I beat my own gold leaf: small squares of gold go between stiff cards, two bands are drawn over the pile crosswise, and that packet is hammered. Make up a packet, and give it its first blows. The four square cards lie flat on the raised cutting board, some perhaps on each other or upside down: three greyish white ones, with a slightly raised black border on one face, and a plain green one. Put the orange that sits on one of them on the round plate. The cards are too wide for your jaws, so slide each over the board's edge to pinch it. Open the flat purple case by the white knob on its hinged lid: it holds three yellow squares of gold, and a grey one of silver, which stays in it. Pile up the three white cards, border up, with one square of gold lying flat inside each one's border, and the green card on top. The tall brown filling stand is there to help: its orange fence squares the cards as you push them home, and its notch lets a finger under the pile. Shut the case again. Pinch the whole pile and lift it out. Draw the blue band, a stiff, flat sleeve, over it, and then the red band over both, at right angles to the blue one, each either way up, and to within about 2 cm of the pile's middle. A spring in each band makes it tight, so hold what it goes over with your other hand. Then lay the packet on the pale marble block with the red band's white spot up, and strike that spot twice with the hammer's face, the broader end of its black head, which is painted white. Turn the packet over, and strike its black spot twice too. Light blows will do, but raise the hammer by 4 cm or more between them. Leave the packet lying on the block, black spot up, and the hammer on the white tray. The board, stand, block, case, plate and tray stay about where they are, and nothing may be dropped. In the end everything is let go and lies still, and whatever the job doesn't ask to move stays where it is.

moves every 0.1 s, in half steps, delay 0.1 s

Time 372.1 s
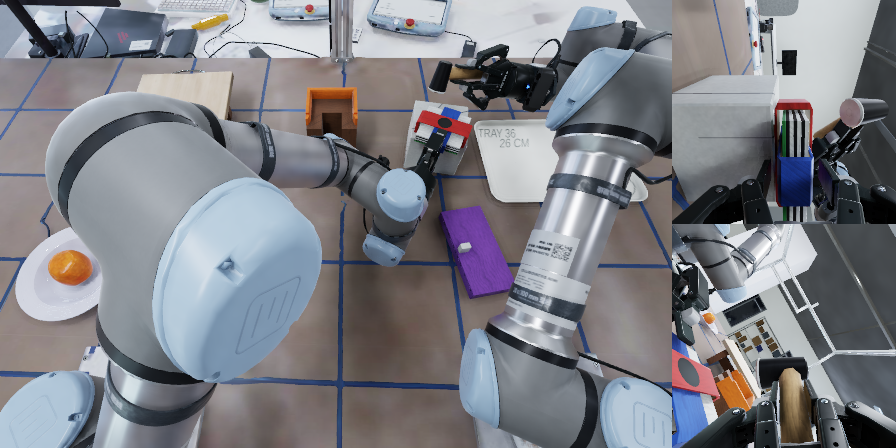C560 R564622413404476488516412544025 L559646389548500588500400500046

R519510479520492503490
R523512475522490503490
R525514475524490505490
R525516473524490505490
R525516473524490505490
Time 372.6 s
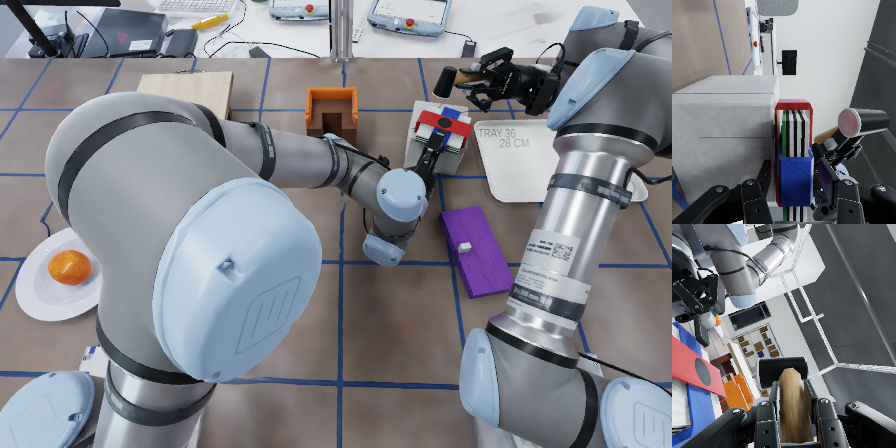C560 R567623410404477482516408536025 L559646389548500588500400500046

R523516475522490503490
R521514479518490503490
R519514481518490503490
R517514483518490501490
R515514484516492501490
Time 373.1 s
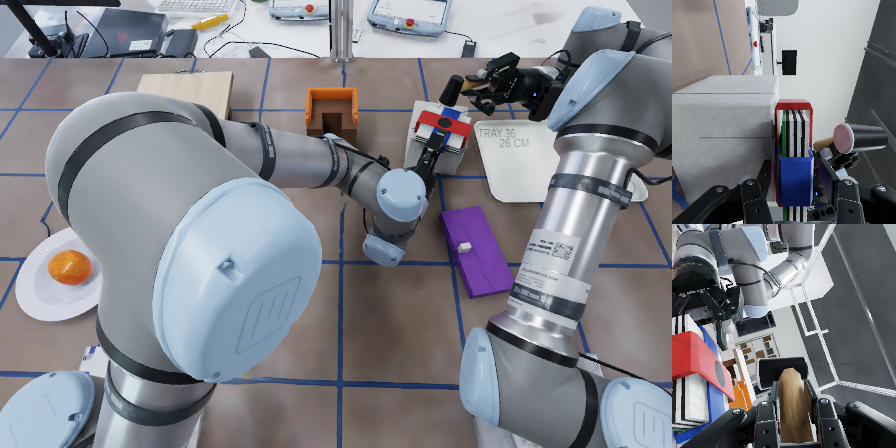C560 R570625406406478474516405526025 L559646389548500588500400500046

R510514486518488499490
R508516486518486495490
R504516490520480491490
R498516492520478487490
R496514496516480489490
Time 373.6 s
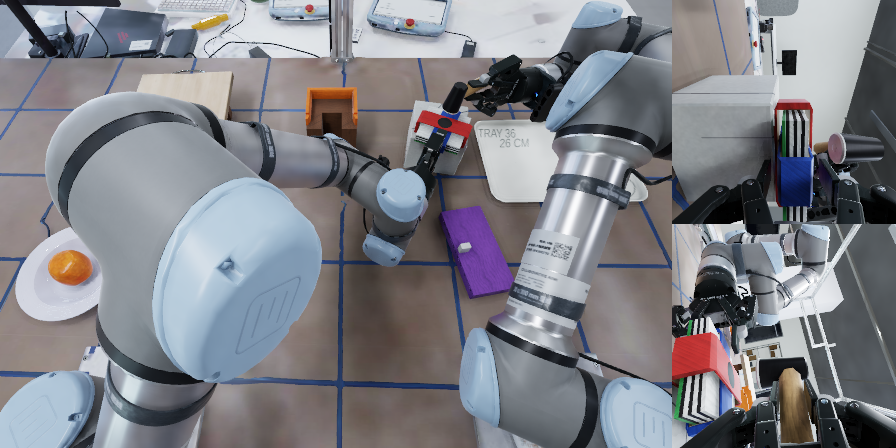C560 R571626404408482466513402517025 L559646389548500588500400500046

R494512498514480488490
R494512498514482488490
R492512500512482488490
R494512500510484488490
R494512500510486490490
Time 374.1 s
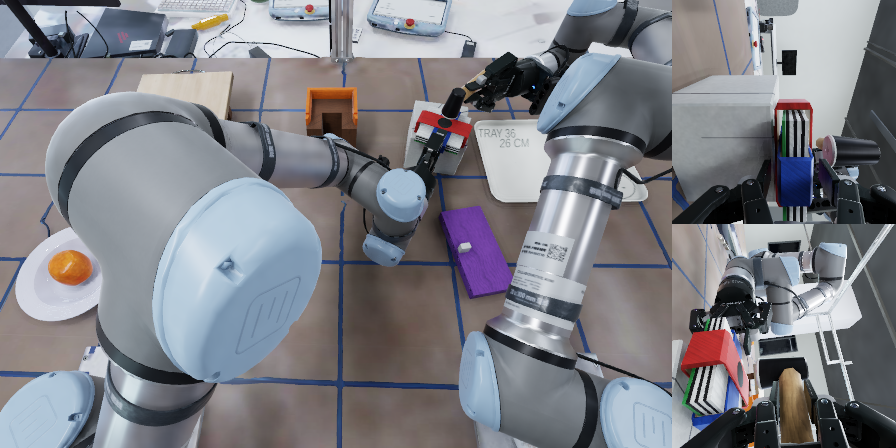C560 R570628403411491456505401509025 L559646389548500588500400500046

R494510500508488490490
R494510500508488492490
R496510500506488492490
R496510502506490492490
R498512502504490494490
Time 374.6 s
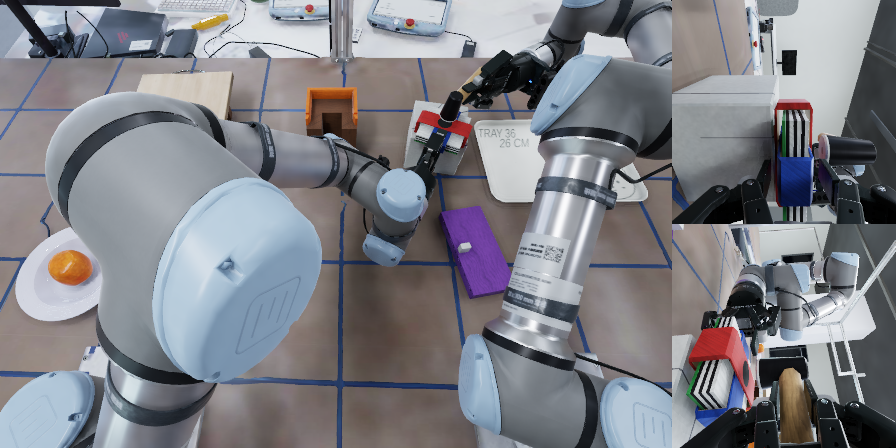C560 R569629403414498450500400504025 L559646389548500588500400500046

R498512502504492494490
R498510502502494496490
R498510502502494498490
R498510502
R500512502500494500490
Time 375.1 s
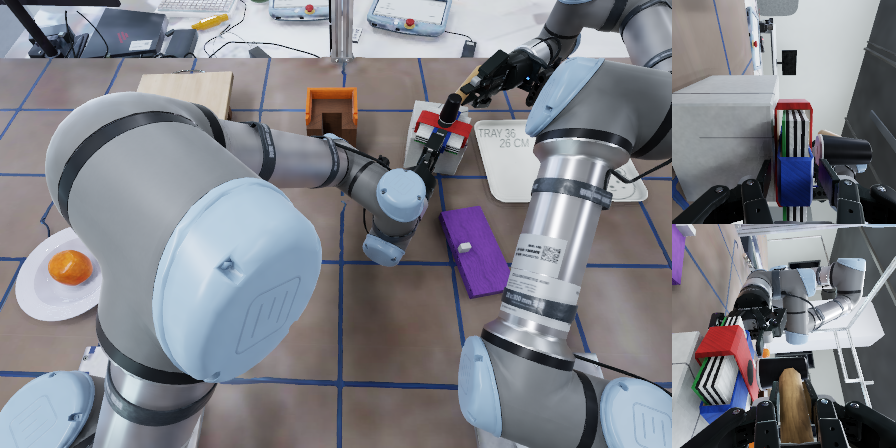C560 R568630403416502446497400502025 L559646389548500588500400500046

R500510500
R500510500
R500508500
R500506500
R500504500
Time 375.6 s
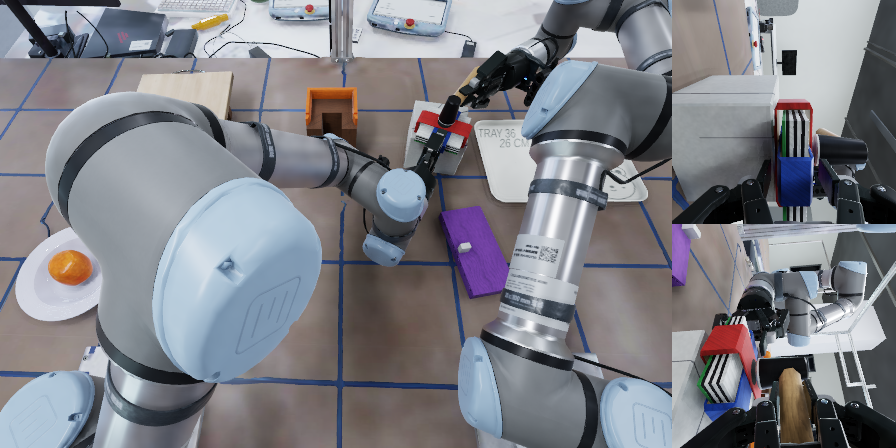C560 R568631403417502444497400502025 L559646389548500588500400500046

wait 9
R500500500
R500502500
R500504498
R500506498
R500506498
R500504498
